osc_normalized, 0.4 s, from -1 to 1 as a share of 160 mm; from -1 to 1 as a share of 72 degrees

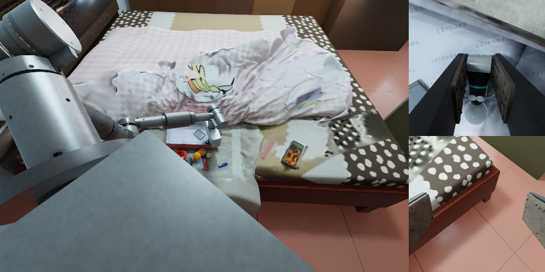R 729 -409 272, 74 -1 -68, -1 -100 0, 78. L 562 438 27, 11 9 -99, -51 -85 -13, 21. Base. Head 42 53. Camera 68 41 914, 45 41 -80, 67 -74 0

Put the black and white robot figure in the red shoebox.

[0.000, 0.000, 0.000, 0.000, 0.000, 0.000, -1.00, 0.000, 0.000, 0.000, 0.000, 0.000, 0.000, 0.13, 0.000, 0.000, 0.000, 0.000, 0.000]
